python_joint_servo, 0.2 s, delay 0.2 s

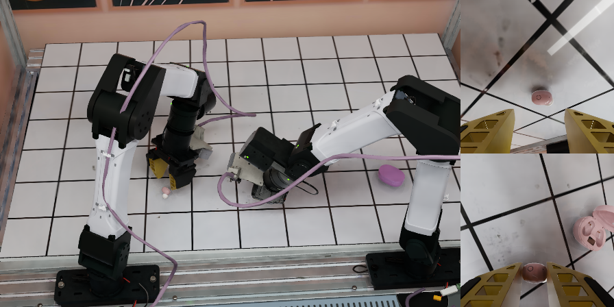R joints 63 95 46 -15 21 -16, 209 -18 46, 50 22 -84, 85 -32 43, 21. L joints -30 113 74 -70 -6 18, 245 188 39, -24 26 -94, -75 -66 1, 39. Camera -672 116 1124, 67 -5 -74, -7 -100 0
right.servo_j([1.105, 1.650, 0.804, -0.257, 0.367, -0.273])
right.gripper.move(0.021)
left.servo_j([-0.517, 1.980, 1.289, -1.223, -0.109, 0.315])
left.gripper.move(0.039)

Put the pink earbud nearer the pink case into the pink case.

right.servo_j([1.092, 1.639, 0.677, 0.079, 0.509, 0.040])
right.gripper.move(0.012)
left.gripper.move(0.038)
